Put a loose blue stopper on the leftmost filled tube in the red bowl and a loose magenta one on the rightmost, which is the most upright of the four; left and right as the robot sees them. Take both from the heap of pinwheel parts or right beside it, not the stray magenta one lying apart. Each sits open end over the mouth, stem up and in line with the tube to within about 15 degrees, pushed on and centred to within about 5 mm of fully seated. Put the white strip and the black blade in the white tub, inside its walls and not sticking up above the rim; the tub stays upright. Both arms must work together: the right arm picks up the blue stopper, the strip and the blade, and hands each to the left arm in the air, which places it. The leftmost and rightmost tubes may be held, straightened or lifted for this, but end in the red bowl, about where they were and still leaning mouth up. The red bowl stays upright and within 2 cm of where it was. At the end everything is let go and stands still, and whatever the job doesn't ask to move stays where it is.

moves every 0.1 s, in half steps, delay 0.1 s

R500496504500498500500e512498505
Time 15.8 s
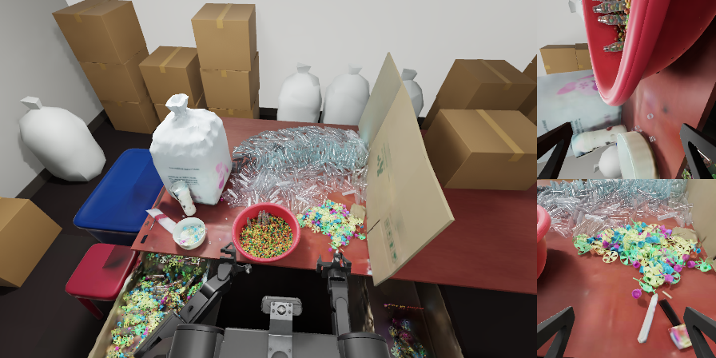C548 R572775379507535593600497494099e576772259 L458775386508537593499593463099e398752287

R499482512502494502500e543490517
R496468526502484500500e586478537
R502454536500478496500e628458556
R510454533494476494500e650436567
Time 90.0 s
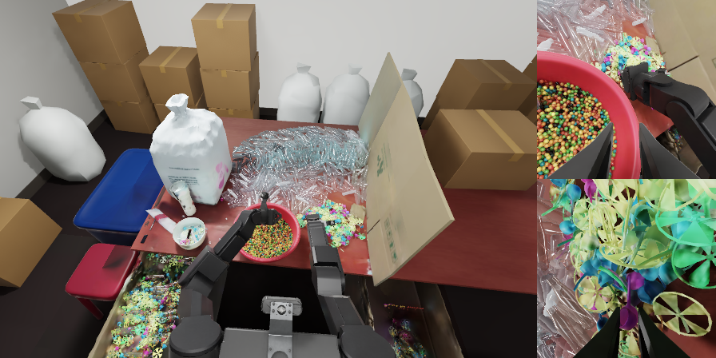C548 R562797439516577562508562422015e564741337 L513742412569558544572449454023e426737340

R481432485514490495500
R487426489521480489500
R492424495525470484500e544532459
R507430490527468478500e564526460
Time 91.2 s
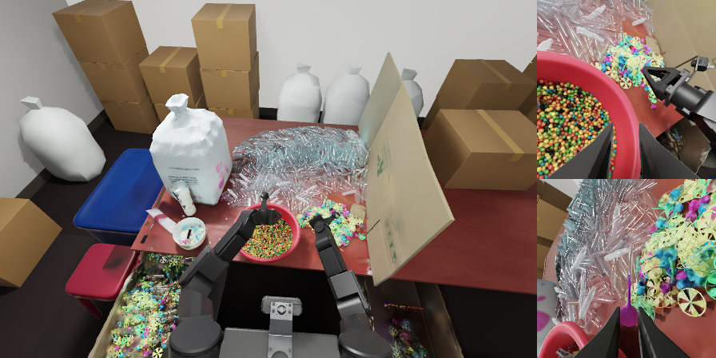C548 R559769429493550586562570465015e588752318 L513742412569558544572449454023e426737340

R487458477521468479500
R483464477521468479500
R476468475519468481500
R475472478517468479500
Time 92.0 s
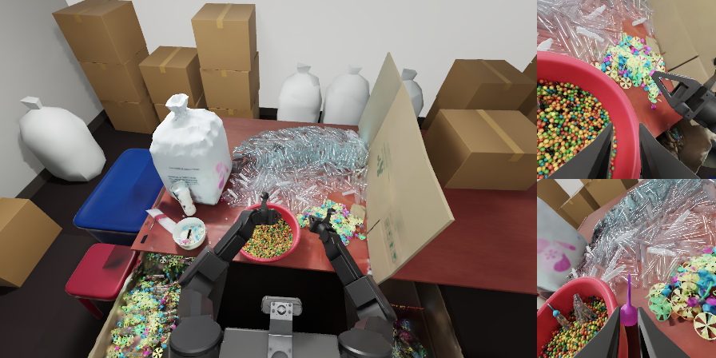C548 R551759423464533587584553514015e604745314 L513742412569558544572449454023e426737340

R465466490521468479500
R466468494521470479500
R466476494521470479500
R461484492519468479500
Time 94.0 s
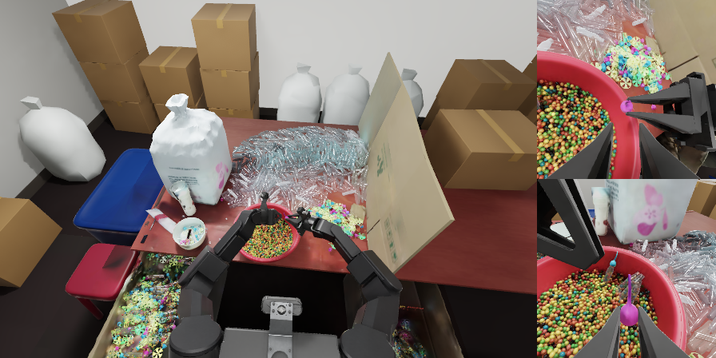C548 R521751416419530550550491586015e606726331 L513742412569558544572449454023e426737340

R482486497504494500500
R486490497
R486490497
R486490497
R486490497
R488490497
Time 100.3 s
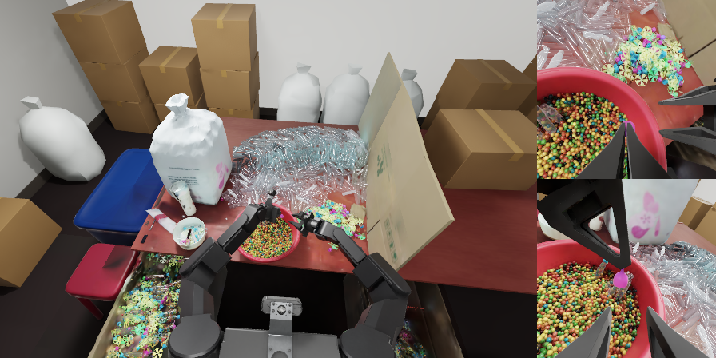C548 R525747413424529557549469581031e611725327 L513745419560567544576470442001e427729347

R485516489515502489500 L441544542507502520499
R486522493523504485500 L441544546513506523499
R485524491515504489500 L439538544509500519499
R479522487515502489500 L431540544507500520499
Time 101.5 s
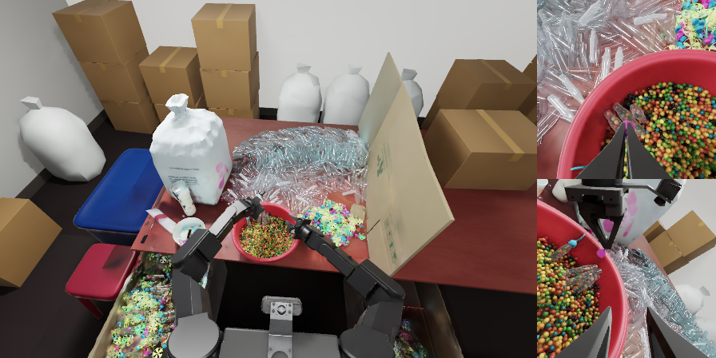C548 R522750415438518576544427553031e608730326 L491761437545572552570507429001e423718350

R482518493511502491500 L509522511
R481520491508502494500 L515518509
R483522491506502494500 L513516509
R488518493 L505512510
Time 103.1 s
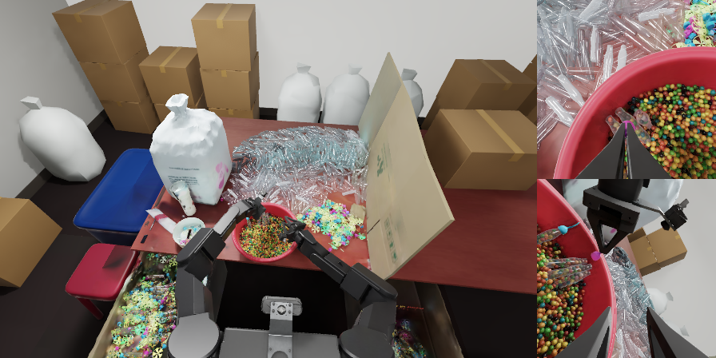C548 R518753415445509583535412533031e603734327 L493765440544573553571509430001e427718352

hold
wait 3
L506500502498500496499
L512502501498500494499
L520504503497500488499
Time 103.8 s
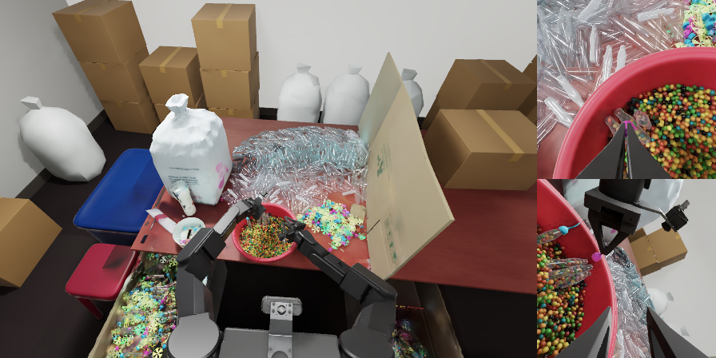C548 R518753415445509583535412533031e603734327 L493766440544573553570508430001e427718352

L522504503497502484499
L512506503495500488499
L504508504495496490499
L504508502497496490499
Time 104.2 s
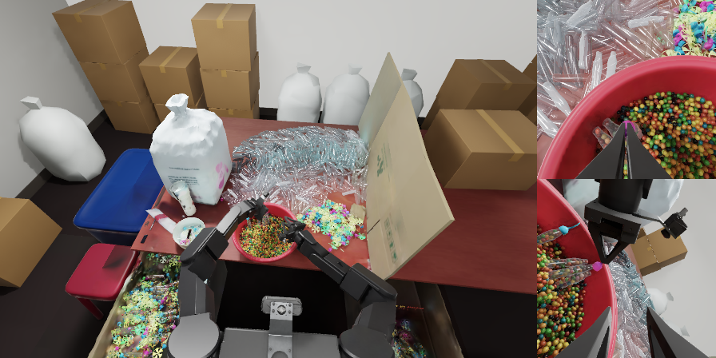C548 R518753415445509583535412533031e603734327 L497767440549570551570503428001e430719353

L506506498498498492499
L502510494
L500514494
L499518492
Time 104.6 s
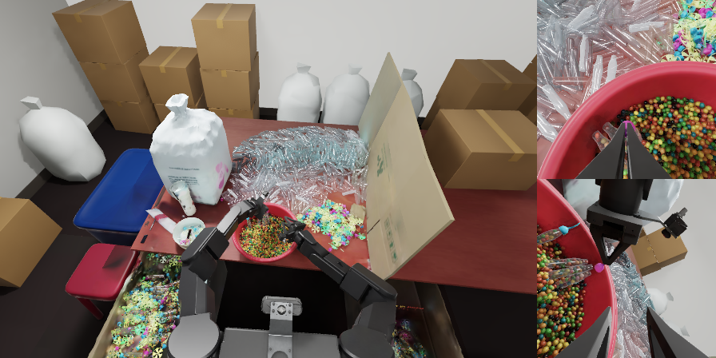C548 R518753415445509583535412533031e603734327 L498767441551569552570502429001e431719353

L499524490
L501522490
L499520490
L499516492
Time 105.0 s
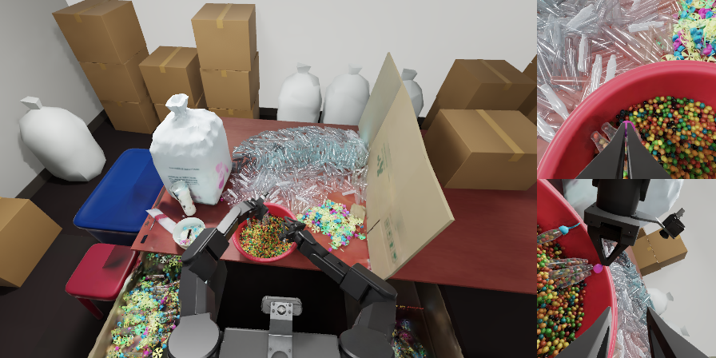C548 R518753415445509583535412533031e603734327 L498767441551569552570501429001e431719353

L499514492
L499516492
L499514492
L500512494
L500506496
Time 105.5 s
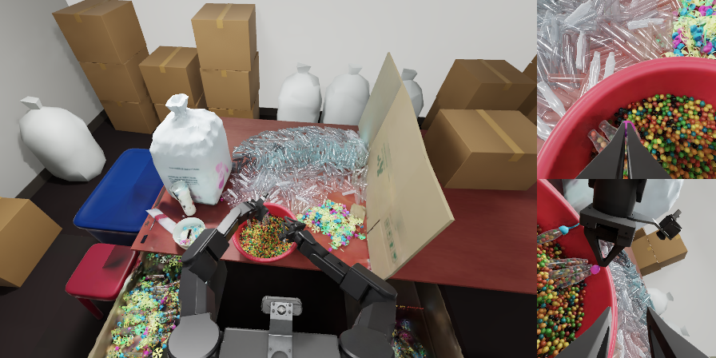C548 R518753415445509583535412533031e603734327 L498769440551569551570501429001e431720352

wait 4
L500500500
L500502500
L498504502
L498508502
L496510502
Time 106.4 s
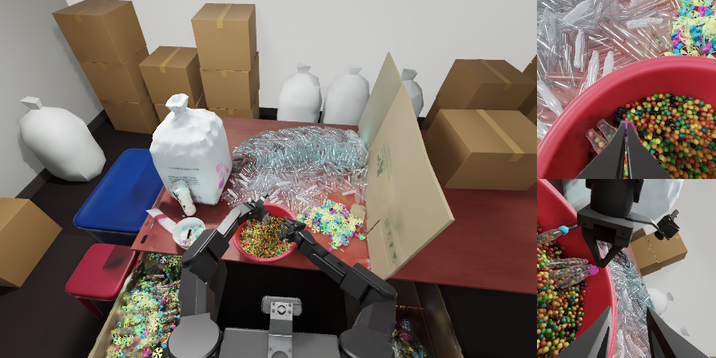C548 R518753415445509583535412533031e603734327 L498770440552569551570500429001e431720352

L498510502
L500510502
L498510504
L498508504
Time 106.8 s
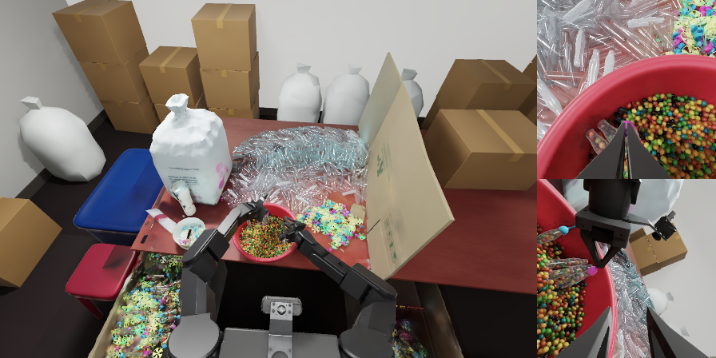C548 R518753415445509583535412533031e603734327 L498771440552568551570499429001e431721352

L496506506
L496506506
L498502506
L499500508
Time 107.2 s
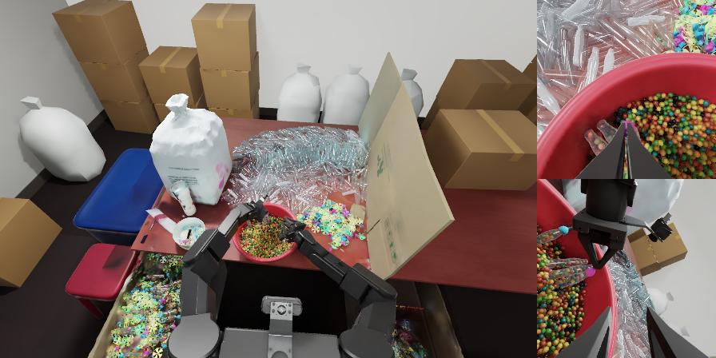C548 R518753415445509583535412533031e603734327 L498772440553568551571498429001e432721352

L497500508
L496502506
L496502506
L496500506
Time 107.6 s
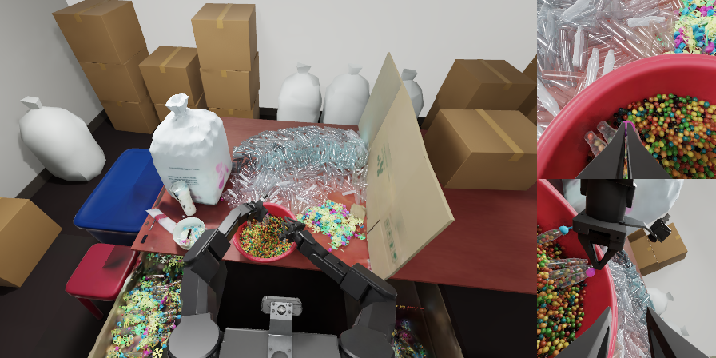C548 R518753415445509583535412533031e603734327 L498772441553568551571498429001e433721353

L496500504
L498500504
L498500504
L498500504
hold
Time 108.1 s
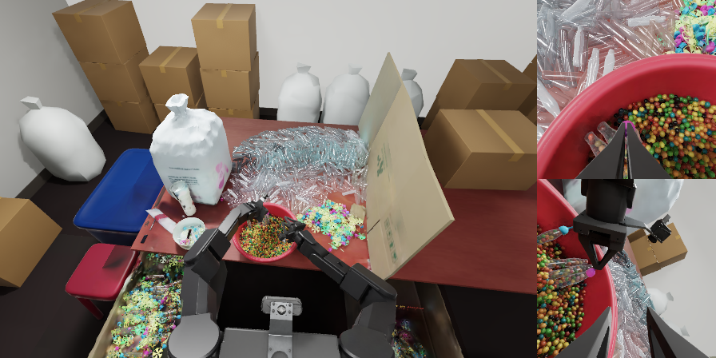C548 R518753415445509583535412533031e603734327 L498772441553568551570498429001e433720353

hold
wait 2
L500500500496498502499
L498502500494494502499
L500502500490490501499
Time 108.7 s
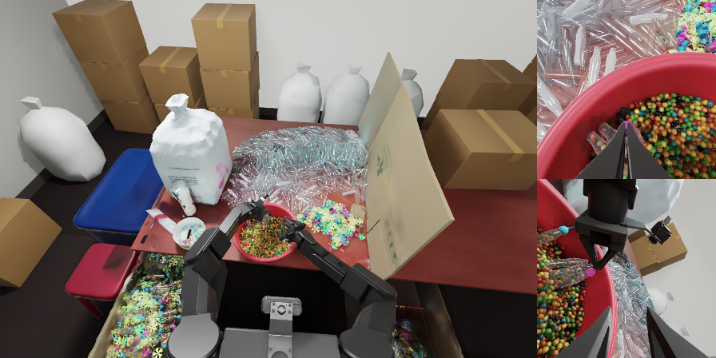C548 R518753415445509583535412533031e603734327 L498772441551570550571499430001e434720353

L500502498486486499499
L502502498486486499499
L502504496486488499499
L502504494486488501499
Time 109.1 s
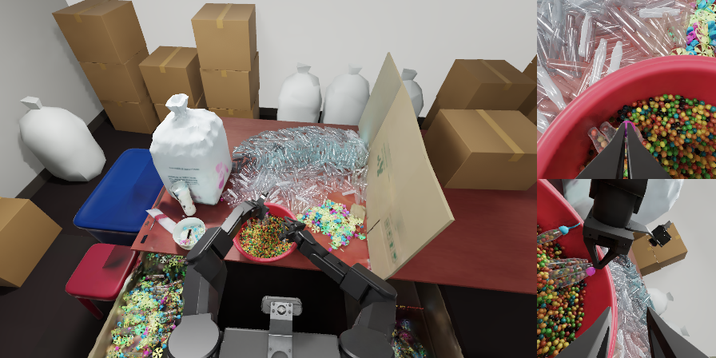C548 R518753415445509583535412533031e603734327 L497773442545575549577495437001e436720354

L502504496486486501499
L502504496486486499499
L502504494486488499499
L502506494484488499499
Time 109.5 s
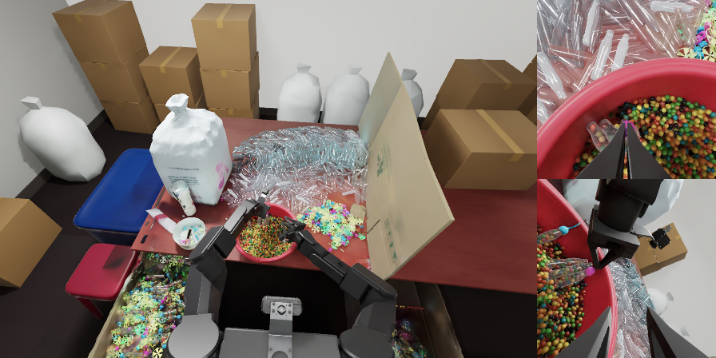C548 R518753415445509583535412533031e603734327 L497773442539579547583492445001e438720355

L502508496484486499499
L502508496490490499499
L502506496494496496499
L500506494
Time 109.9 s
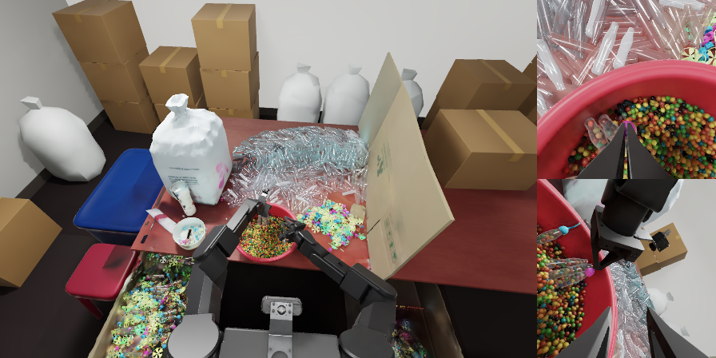C548 R518753415445509583535412533031e603734327 L498773442535583544587490451001e441719355

L498506496
L500506494
L500506496
L500506496
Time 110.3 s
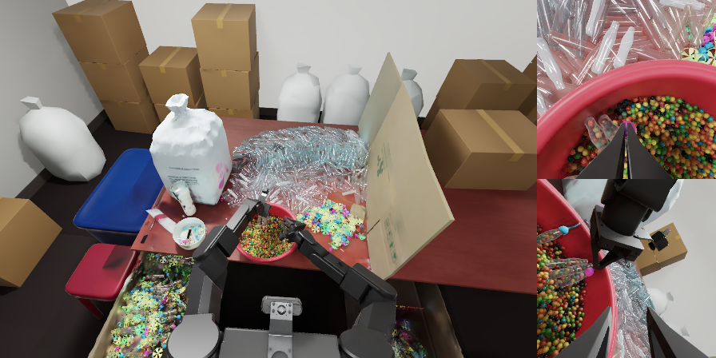C548 R518753415445509583535412533031e603734327 L497773442535583543587488452001e441719355

L500506496
L500504496
L500504496
L502504496
L500504496
L502504496
L500504498
L500504498
L500500498
L500500498500502500515
L500500500500502500515
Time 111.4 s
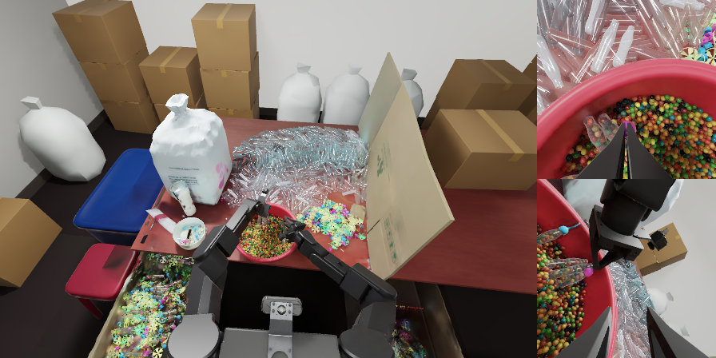C548 R518753415445509583535412533031e603734327 L498774442536583543587487452002e441719355

L496500502500500502512
L497486508
L497482510
L499486510
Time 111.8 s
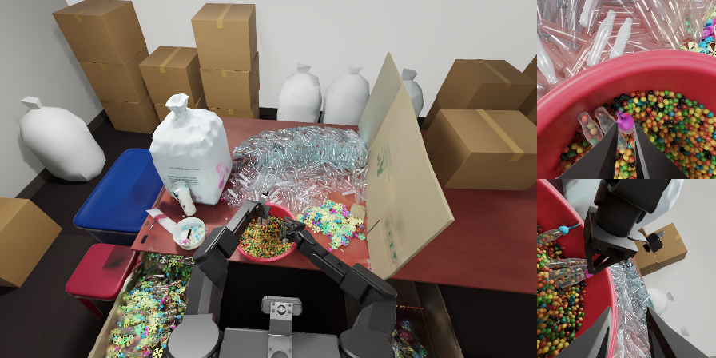C548 R518753415445509583535412533031e603734327 L498776440536584541587486452015e441720355

L499486510
L494482504
L494484496
L495478490
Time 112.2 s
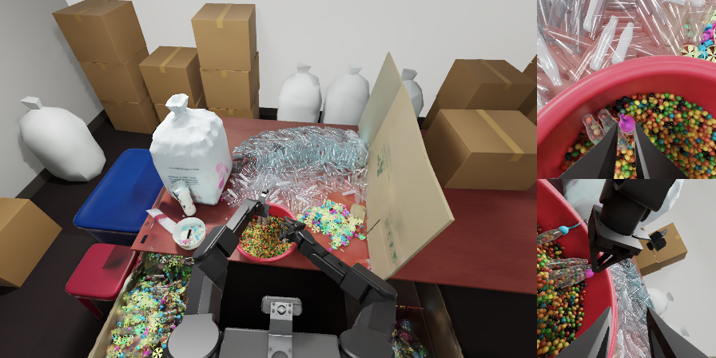C548 R518753415445509583535412533031e603734327 L498774441536584542587487452015e440719355

L485474487
L475468482
L476468473
L474466462502502496509
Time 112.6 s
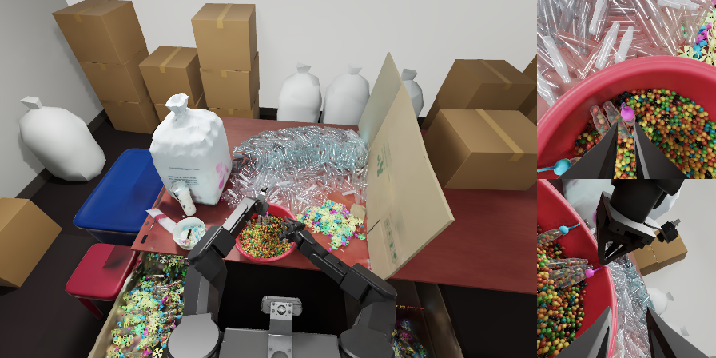C548 R518753415445509583535412533031e603734327 L495767439534584542587489452015e435719354

L469460454502502496509
L463456450502502498512
L465452452502502498507
L484468469
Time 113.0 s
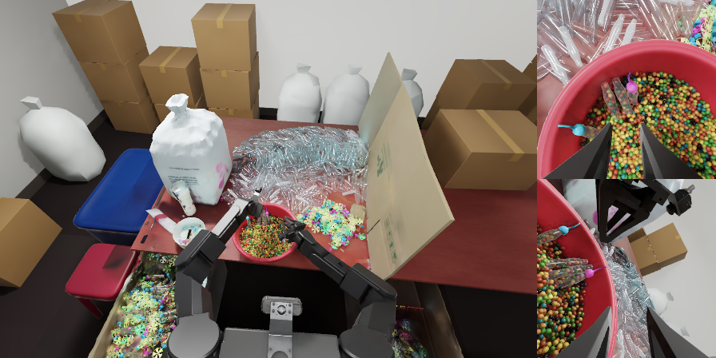C548 R518753415445509583535412533031e603734327 L488759432534584542587489453027e424721350

L497488484
L501506492
L499508492
L499508492
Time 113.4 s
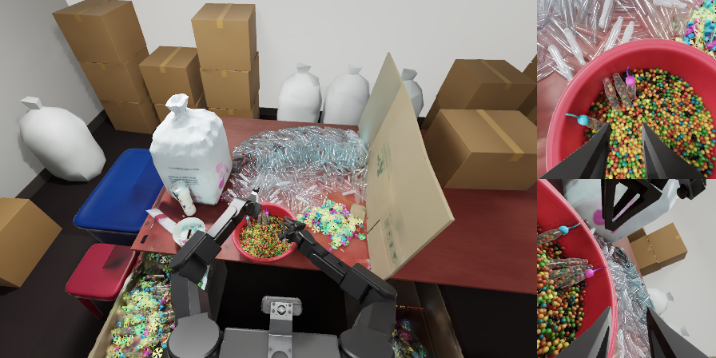C548 R518753415445509583535412533031e603734327 L487756429535583543587489451029e421721348

L499508492
L498506494
L496502498
L496500500
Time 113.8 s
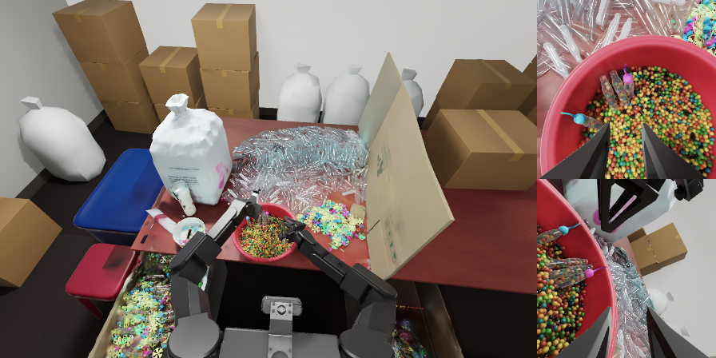C548 R518753415445509583535412533031e603734327 L488757428536583542586488451029e421721348

hold
hold
hold
hold
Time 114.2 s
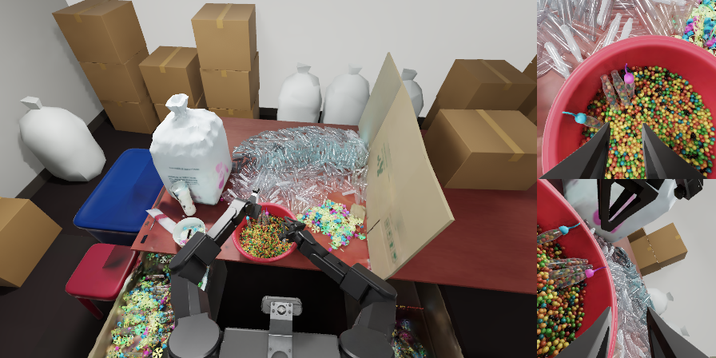C548 R518753415445509583535412533031e603734327 L487757429536583542587488451029e420721348

hold
hold
hold
hold
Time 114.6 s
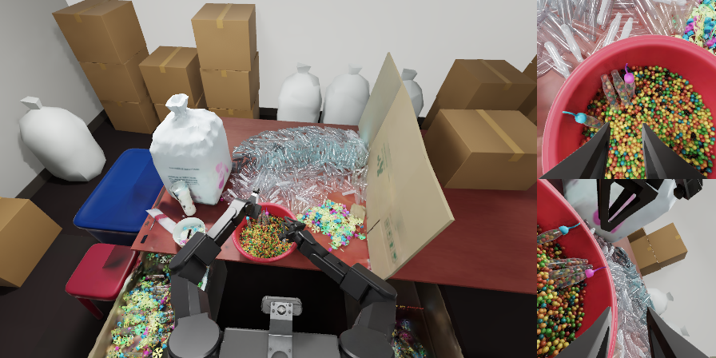C548 R518753415445509583535412533031e603734327 L487757428536583542587488451029e420721348

hold
hold
hold
hold
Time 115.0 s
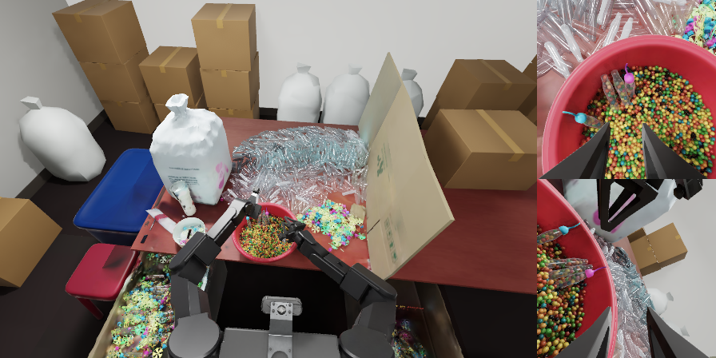C548 R518753415445509583535412533031e603734327 L487757428536583542587488451029e420721348

hold
hold
hold
hold
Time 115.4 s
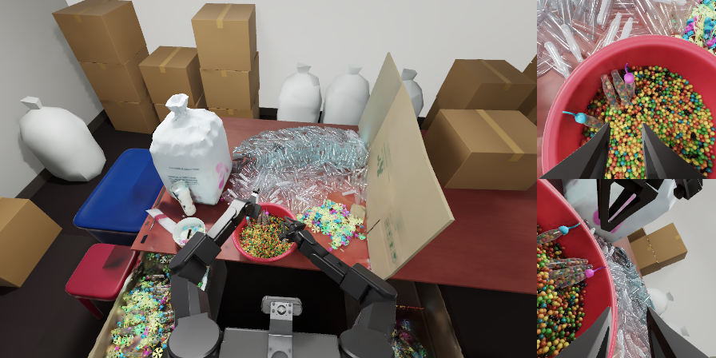C548 R518753415445509583535412533031e603734327 L487757428536583542587488451029e420721348

done
